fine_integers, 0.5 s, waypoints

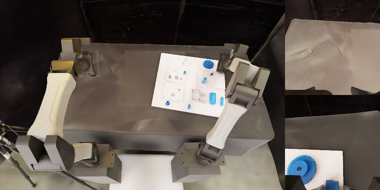R 483 -446 20, 69 -13 -72, -18 -98 0, 41. L 333 248 212, 72 0 -69, 0 -100 0, 73. Camera -145 14 821, 51 0 -86, -1 -100 -1
48325,-44618,1971,28364,-2588,11551,4096,33345,24777,21239,28897,57,12312,7314

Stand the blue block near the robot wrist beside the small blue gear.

49013,-44527,2264,28240,-2570,11772,4047,33342,24776,21232,28904,56,12293,7314
